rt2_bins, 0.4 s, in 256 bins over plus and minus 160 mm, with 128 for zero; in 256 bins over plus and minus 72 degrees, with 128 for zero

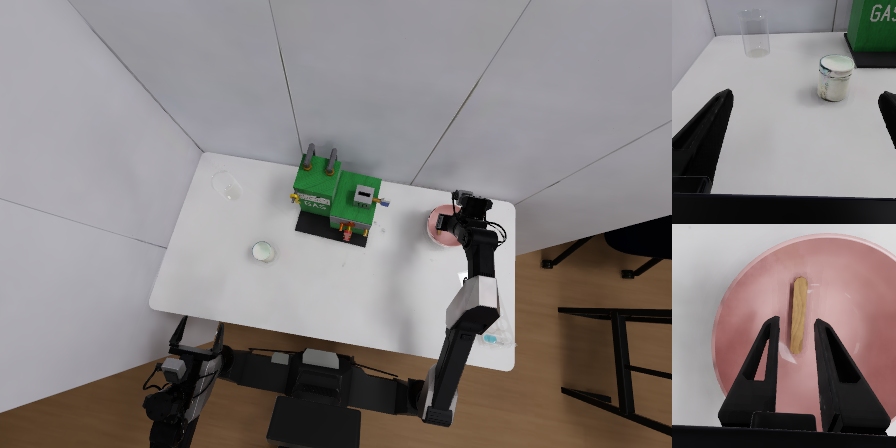R 552 -334 89, 49 0 -87, -2 -100 -2, 22. L 124 330 165, 100 -2 -2, -2 -100 -2, 98. Camera 235 -16 952, 27 4 -96, 16 -99 0

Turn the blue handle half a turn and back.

0 139 158 140 140 116 148 185 128 128 128 128 128 128 0
